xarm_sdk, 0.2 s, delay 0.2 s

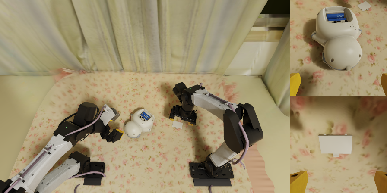R 236 -182 66, -4 5 -100, -28 -96 -4, 77. L 174 147 140, 35 -66 -66, -81 -58 15, 93. Camera -169 -1 877, 57 1 -82, 1 -100 -1
right.set_servo_cartesian([236.3, -181.9, 65.7, -177.8, 2.9, -15.9])
right.set_gripper_position(697)
left.set_servo_cartesian([173.8, 147.3, 140.0, 167.6, -47.4, -45.3])
left.set_gripper_position(845)

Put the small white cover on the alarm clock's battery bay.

right.set_servo_cartesian([235.8, -182.6, 64.8, -178.0, 2.9, -15.9])
right.set_gripper_position(687)
left.set_servo_cartesian([169.0, 142.2, 117.0, 163.3, -47.4, -45.6])
left.set_gripper_position(850)
